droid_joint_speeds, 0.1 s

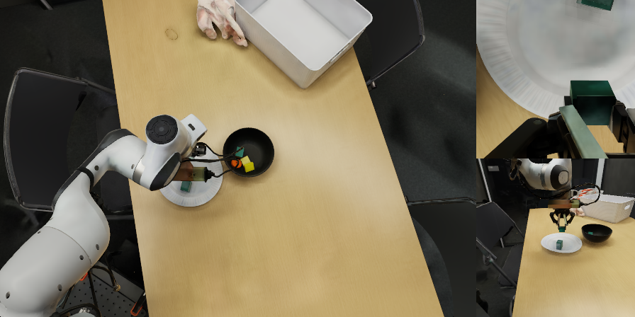R joints -5 28 8 -101 -3 133 -28, 679 25 79, 7 4 -100, -51 86 0, 33. Camera 569 -243 1078, 18 12 -98, 54 -84 0

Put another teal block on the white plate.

[0.00, 0.09, -0.01, -0.02, 0.00, 0.12, -0.01, 1.00]
